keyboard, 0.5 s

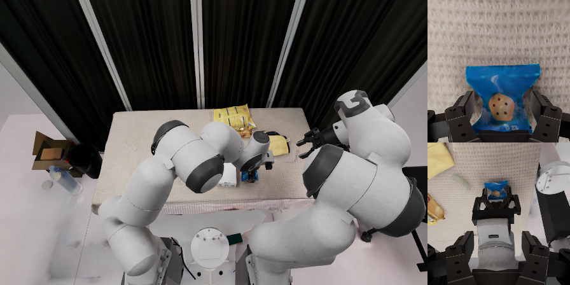R 389 836 545, -67 74 2, -3 -1 -100, 52. L 202 1089 555, -1 100 0, 6 0 -100, 61. Camera 1108, 2 82 57, 100 -2 0

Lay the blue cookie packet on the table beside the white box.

L> z17
